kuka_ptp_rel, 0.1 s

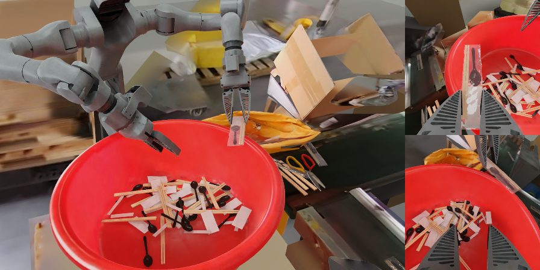R joints 58 -68 -104 -91 39 -3 70, 574 -183 318, 17 59 -79, 94 14 31, 68. L joints -30 58 57 -114 -89 76 6, 606 92 323, 52 -40 -76, -75 -64 -18, 43. Camera 1246 -651 927, -61 55 -56, 67 74 0

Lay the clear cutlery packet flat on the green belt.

R: PTP_REL {A1 0.03, A2 -0.01, A3 -0.06, A4 -0.07, A5 0.02, A6 -0.07, A7 0.01}
R: GRIP(69.5)
L: PTP_REL {A1 -1.81, A2 0.99, A3 1.85, A4 3.19, A5 -5.47, A6 -0.46, A7 5.60}
L: GRIP(38.6)
